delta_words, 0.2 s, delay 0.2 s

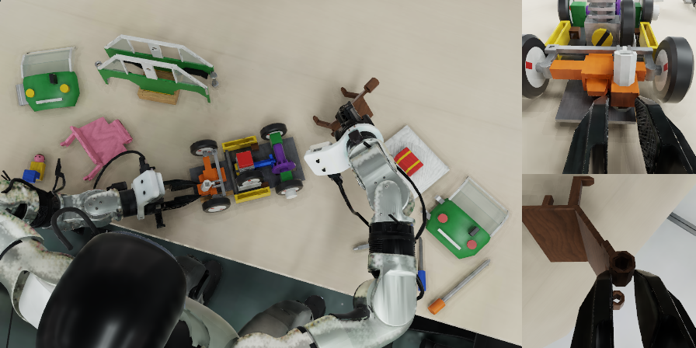R 146 789 356, -9 63 78, -53 -69 49, 16. L -124 897 251, 93 25 26, 27 0 -96, 19. Camera 928, 0 95 30, 100 0 0

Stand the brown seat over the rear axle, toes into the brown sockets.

R left 30 up 30 near 19 tipnear 4 ccw 14 tipright 11 close 16 L tipaway 0 close 19
